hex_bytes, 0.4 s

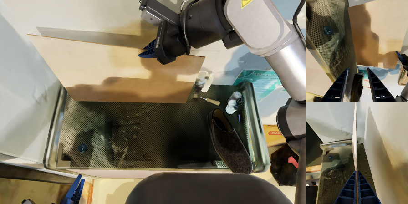R -27 453 336, -74 67 9, 16 4 99, 3. L -216 649 20, 25 23 94, 10 -97 22, 40. Camera 784, 0 92 39, 100 0 0

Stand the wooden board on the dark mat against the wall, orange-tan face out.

76083F8B98037E5808FFF800800800800800800997
